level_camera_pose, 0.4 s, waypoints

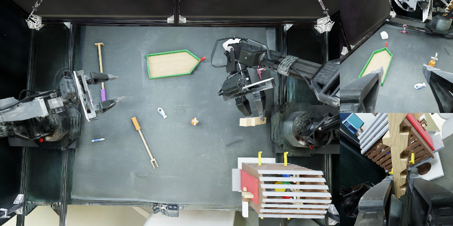R 249 654 27, 29 9 -95, -72 67 -16, 19. L -175 651 124, 93 21 29, 32 -12 -94, 62. Camera 870, -2 100 7, 100 2 0
R562664257529509405428567484019 L456663281593521529532488406062

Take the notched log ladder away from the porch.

R576665245523502403468594494000
